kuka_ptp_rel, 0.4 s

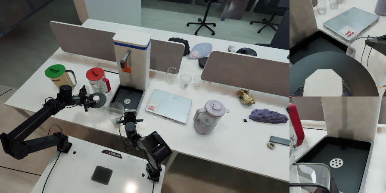R joints 51 86 22 59 28 7, 298 -49 146, 90 42 -12, 40 -91 -11, 8. L joints -11 51 46 -23 35 21, 275 154 247, 60 -69 -41, -77 -64 -3, 38. Camera -210 -290 1056, 58 15 -80, 27 -96 1

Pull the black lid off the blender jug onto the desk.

R: PTP_REL {A1 0.00, A2 0.00, A3 0.00, A4 -0.01, A5 0.00, A6 -0.06}
R: GRIP(0.0)
L: PTP_REL {A1 8.71, A2 2.47, A3 -8.56, A4 5.28, A5 8.74, A6 7.93}
L: GRIP(0.0)
